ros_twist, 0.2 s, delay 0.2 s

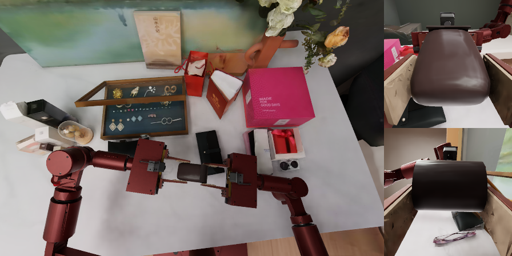R 353 7 185, 12 98 16, 99 -12 0, 49. L 361 71 190, -13 -99 -8, -99 14 0, 49. Camera 322 46 683, 33 0 -95, 0 -100 0

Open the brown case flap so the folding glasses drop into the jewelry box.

right_twist: {linear: {x: -0.004, y: -0.022, z: 0.055}, angular: {x: -0.85, y: 0.09, z: -0.01}}
right_gripper: {position: 0.047}
left_twist: {linear: {x: 0.001, y: -0.001, z: 0.010}, angular: {x: -0.02, y: -0.02, z: 0.00}}
left_gripper: {position: 0.036}
